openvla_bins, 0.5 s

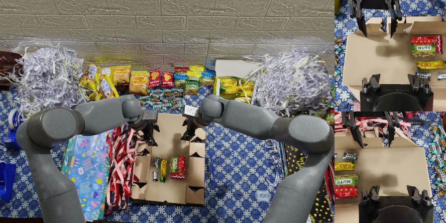R 69 95 1251, -33 35 88, 14 -90 41, 65. L -42 121 1235, 36 44 82, -10 89 -43, 68. Camera 1262, -2 -43 -90

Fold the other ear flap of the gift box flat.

169 142 130 126 126 120 172 93 120 145 128 128 128 172
